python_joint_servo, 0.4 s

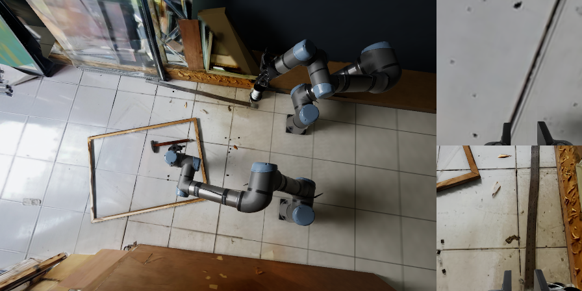R joints -73 -54 -112 -79 82 16, 372 -370 420, 45 -1 -89, -2 -100 0, 22. L joints -95 -139 -62 -70 90 64, 769 103 56, -1 0 -100, -93 -36 1, 25. Camera 505 205 1368, 3 -20 -98, -99 -14 0
right.servo_j([-1.266, -0.942, -1.959, -1.371, 1.425, 0.285])
right.gripper.move(0.022)
left.servo_j([-1.659, -2.418, -1.081, -1.220, 1.575, 1.110])
left.gripper.move(0.025)

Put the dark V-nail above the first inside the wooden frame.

left.servo_j([-1.816, -2.136, -1.544, -1.032, 1.578, 0.929])
left.gripper.move(0.026)
